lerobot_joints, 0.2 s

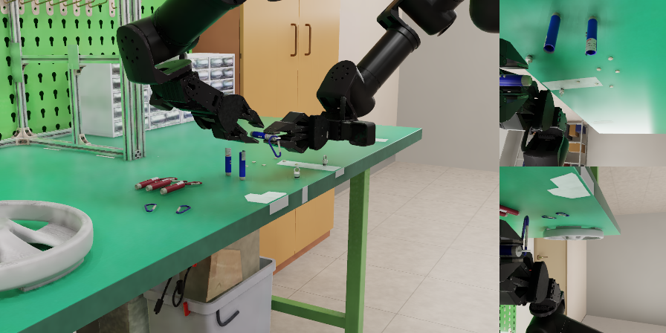R joints -56 -27 112 -68 37 -17 -47, 410 61 97, 19 98 0, 0 0 100, 13. L joints -66 26 -94 -43 104 64 -45, 449 72 104, -17 -86 -48, -10 -47 88, 27. Camera -173 1087 297, 51 -83 -22, -85 -53 0
{"right_j1.pos": -55.7, "right_j2.pos": -27.2, "right_j3.pos": 112.0, "right_j4.pos": -67.9, "right_j5.pos": 37.4, "right_j6.pos": -17.2, "right_j7.pos": -46.7, "right_grip.pos": 12, "left_j1.pos": -66.3, "left_j2.pos": 25.9, "left_j3.pos": -94.0, "left_j4.pos": -43.1, "left_j5.pos": 104.1, "left_j6.pos": 64.1, "left_j7.pos": -45.4, "left_grip.pos": 25}

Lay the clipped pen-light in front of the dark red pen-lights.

{"right_j1.pos": -55.7, "right_j2.pos": -27.2, "right_j3.pos": 112.0, "right_j4.pos": -67.9, "right_j5.pos": 37.4, "right_j6.pos": -17.2, "right_j7.pos": -46.7, "right_grip.pos": 0, "left_j1.pos": -65.8, "left_j2.pos": 25.3, "left_j3.pos": -93.9, "left_j4.pos": -42.9, "left_j5.pos": 104.5, "left_j6.pos": 63.8, "left_j7.pos": -45.1, "left_grip.pos": 26}
